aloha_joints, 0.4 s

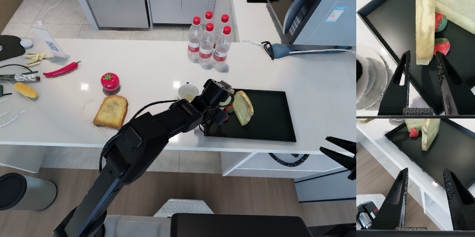R joints -49 98 -60 65 70 -101, 252 -367 199, 62 70 -36, 72 -69 -9, 39. L joints -45 138 -112 17 5 -3, 425 -85 90, 54 -45 -71, -64 -76 -1, 30. Camera 73 45 693, 45 2 -89, 4 -100 0
[-0.793, 2.415, -1.963, 0.298, 0.093, -0.051, 0.30, -0.847, 1.709, -1.039, 1.128, 1.220, -1.760, 0.39]

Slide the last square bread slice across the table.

[-0.790, 2.259, -1.851, 0.339, 0.087, -0.045, 0.30, -0.543, 1.589, -0.966, 0.787, 1.094, -1.309, 0.49]
